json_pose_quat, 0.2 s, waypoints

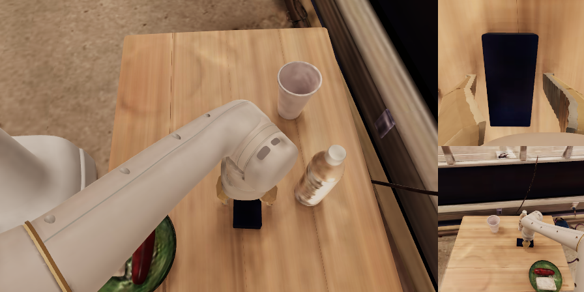R 610 -149 24, 0 -1 -100, -99 12 0, 110. Camera 540 -360 680, 3 46 -89, 100 -8 -1
{"arm": {"position": [0.610, -0.149, 0.024], "rotation": [0.002, 0.662, -0.749, 0.003], "gripper": 0.110}}

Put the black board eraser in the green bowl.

{"arm": {"rotation": [-0.003, 0.664, -0.748, -0.001], "gripper": 0.054}}
